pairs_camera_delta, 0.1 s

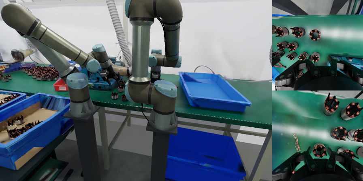R 144 5 1236, -1 92 40, -99 -5 10, 68. L -170 -52 1217, 25 73 64, -96 8 29, 67. Camera 519, 0 -92 -40

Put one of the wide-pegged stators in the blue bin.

R: position x=+0 y=+0 z=+0 rotation rx=+0.1 ry=+0.0 rz=+0.0 grip=-31 | L: position x=+0 y=+0 z=+0 rotation rx=-0.1 ry=-0.1 rz=+0.1 grip=-1
